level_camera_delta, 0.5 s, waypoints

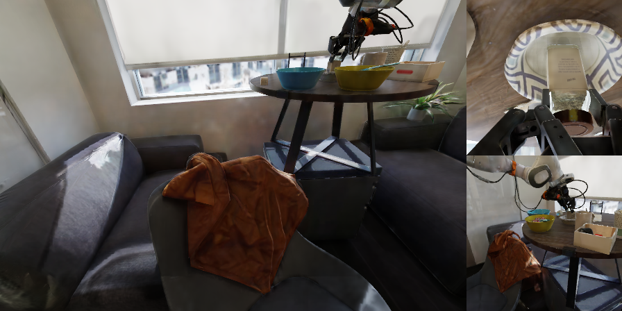R 444 58 910, -7 87 49, -99 0 -14, 42. Camera 144, -3 49 87, 100 5 0

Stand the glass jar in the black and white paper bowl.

R499499502500500500466
